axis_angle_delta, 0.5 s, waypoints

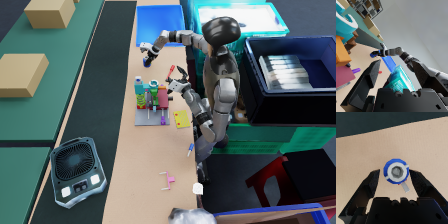R 334 -380 39, 50 -10 -86, -20 -98 0, 64. L 192 -88 201, 46 -87 16, -56 -15 82, 69. Camera 260 737 948, -3 -61 -79, -100 5 0

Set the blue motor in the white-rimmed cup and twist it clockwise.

right position: 0.4 -0.4 -0.8; rotation: -0.93 0.33 0.18 0.4; gripper: 6.1
left position: 0.0 0.0 0.0; rotation: -0.85 0.41 -0.33 0.2; gripper: 7.0
